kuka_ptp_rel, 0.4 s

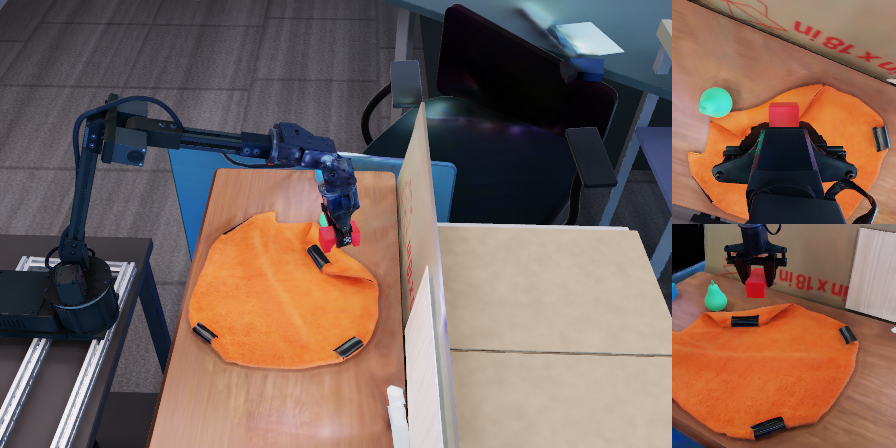R joints 13 20 -4 1 66 -9, 383 95 83, 14 4 -99, 37 -93 1, 29. Camera 415 -656 838, -3 71 -70, 100 5 0

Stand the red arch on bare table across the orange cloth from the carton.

PTP_REL {A1 -6.53, A2 -4.16, A3 8.00, A4 0.99, A5 -3.43, A6 -7.24}
GRIP(15.2)
